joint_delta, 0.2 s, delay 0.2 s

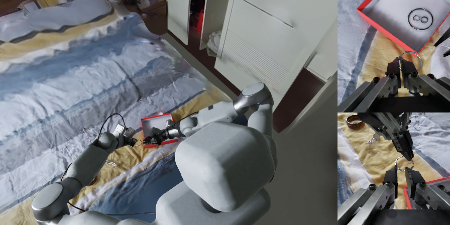R joints 11 38 -84 103 71 -2 4, 491 -22 125, 46 65 -60, 81 -58 0, 16. L joints -13 -54 73 -82 -62 29 21, 541 11 93, 18 -50 -84, -93 -36 1, 3. Camera -45 176 1228, 47 -32 -82, -56 -83 0

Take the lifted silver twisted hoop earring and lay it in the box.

R500500500500500500500501 L476478528516497487514497
